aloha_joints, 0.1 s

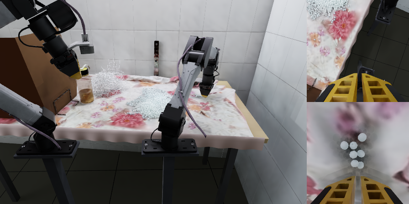R joints -31 138 116 -64 0 -90, 415 -477 15, 6 -4 -100, 86 -51 7, 5. L joints -65 53 80 -92 3 6, 59 85 273, 13 -40 -91, -95 -32 0, 5. Camera -543 -160 488, 88 -2 -47, -2 -100 0
[-1.127, 0.933, 1.389, -1.601, 0.058, 0.113, 0.05, -0.534, 2.417, 2.025, -1.117, 0.006, -1.566, 0.05]

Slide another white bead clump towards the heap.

[-1.127, 0.933, 1.389, -1.601, 0.058, 0.113, 0.05, -0.513, 2.417, 2.030, -1.120, 0.006, -1.565, 0.05]
